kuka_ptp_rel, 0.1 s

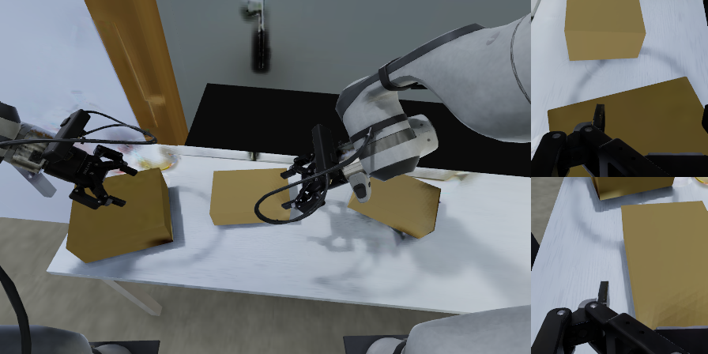R joints -1 -3 14 -153 80 131 38, 380 -73 150, 4 76 -64, 100 -3 2, 87. L joints -1 0 24 -146 -47 112 -33, 379 297 162, -3 -75 -66, -100 2 1, 88. Camera -6 3 711, 61 -5 -79, -2 -100 4

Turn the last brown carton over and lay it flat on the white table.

R: PTP_REL {A1 -1.43, A2 -0.68, A3 -1.31, A4 -0.85, A5 -0.94, A6 -1.37, A7 -0.90}
R: GRIP(87.1)
L: PTP_REL {A1 -1.12, A2 0.23, A3 -1.02, A4 0.01, A5 -1.25, A6 0.62, A7 -0.32}
